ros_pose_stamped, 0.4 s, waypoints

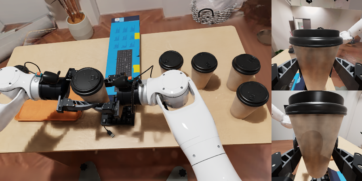R 423 8 198, 1 99 -14, 100 -1 0, 69. L 422 -9 229, 0 -99 -14, -100 0 0, 75. Camera 138 -210 703, 51 15 -84, 7 -99 -13
right_pose: {position: {x: 0.4227, y: 0.0081, z: 0.1982}, orientation: {x: -0.538, y: -0.531, z: -0.467, w: 0.459}}
right_gripper: {position: 0.0689}
left_pose: {position: {x: 0.4223, y: -0.0090, z: 0.2291}, orientation: {x: 0.534, y: -0.534, z: 0.464, w: 0.463}}
left_gripper: {position: 0.0748}

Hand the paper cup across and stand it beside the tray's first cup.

right_pose: {position: {x: 0.4222, y: 0.0088, z: 0.1982}, orientation: {x: -0.534, y: -0.532, z: -0.467, w: 0.463}}
right_gripper: {position: 0.0832}
left_pose: {position: {x: 0.4222, y: -0.0097, z: 0.2283}, orientation: {x: 0.534, y: -0.534, z: 0.464, w: 0.463}}
left_gripper: {position: 0.0673}
